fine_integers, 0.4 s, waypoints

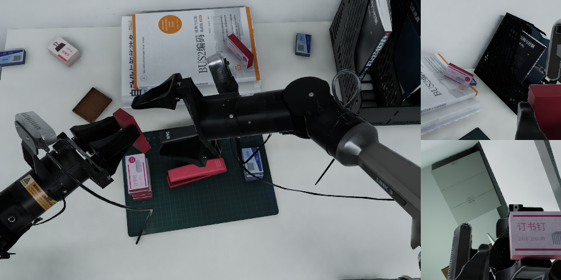R 258 59 272, 4 94 -33, -38 -29 -88, 94. L 259 108 271, 67 -74 -6, -63 -62 47, 36. Camera -3 -10 854, 38 -2 -93, -3 -100 0
25836,5875,27168,-18665,3985,2221,9385,25879,10801,27089,18037,-3035,13525,3628

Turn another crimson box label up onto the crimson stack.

26339,8549,25934,-18712,4021,2045,9414,25878,10801,27087,18037,-3034,13524,2952
